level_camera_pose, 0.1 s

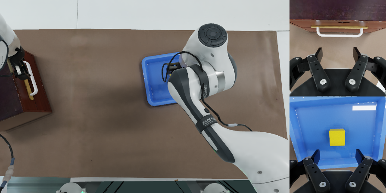R 164 697 188, 0 100 0, 100 0 8, 78. L -469 595 183, -33 94 -12, -38 -2 92, 70. Camera 838, 0 99 11, 100 0 0
R541674297500600500600500508078 L383649296467594488462498592070

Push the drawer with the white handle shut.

R540671299500600499600500508078 L386650298468594487463500593070
